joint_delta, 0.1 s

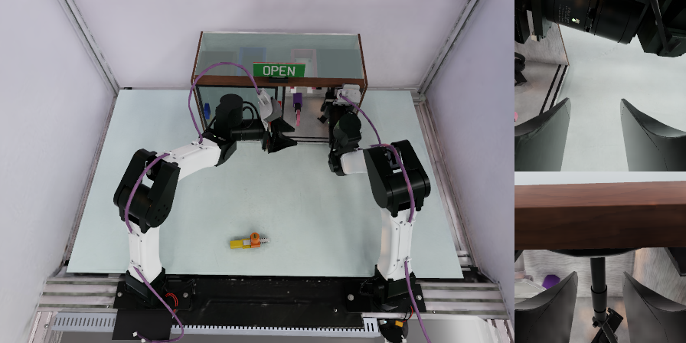R joints 15 121 62 75 17 -3, 564 -204 200, 97 -3 25, -3 -100 -2, 40. L joints -29 114 76 28 52 8, 398 -67 194, 14 -98 -10, -99 -14 -1, 45. Camera -169 6 955, 51 2 -86, 2 -100 -2

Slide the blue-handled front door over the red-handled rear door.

R520459423560533489501 L500500500500500500501
